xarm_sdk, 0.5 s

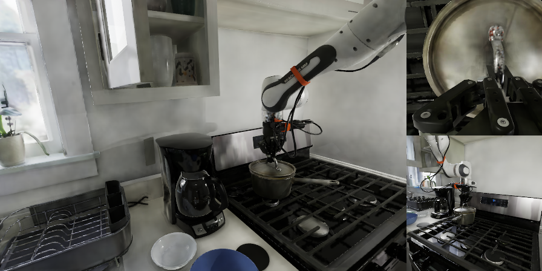R 609 11 185, -2 0 -100, 13 99 -1, 13. Camera 49 671 494, 84 -49 -22, -51 -86 -5
arm.set_servo_cartesian([609.4, 10.9, 184.9, -179.7, -1.1, 172.6])
arm.set_gripper_position(128)

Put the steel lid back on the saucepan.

arm.set_servo_cartesian([610.7, 12.0, 168.0, -179.8, -0.5, 172.5])
arm.set_gripper_position(0)
